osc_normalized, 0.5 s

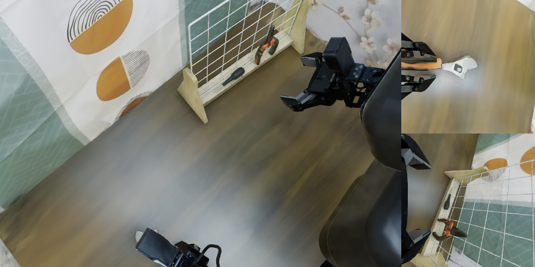R 263 -224 163, 82 14 -56, 16 -99 0, 107. L 223 252 34, 37 4 -93, 9 -100 -1, 34. Camera 178 213 944, 20 -25 -95, -78 -62 0

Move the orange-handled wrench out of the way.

[0.000, 0.000, 0.000, 0.000, 0.000, 0.000, -1.00, -0.012, -0.001, -0.074, 0.000, 0.000, 0.000, 1.00]
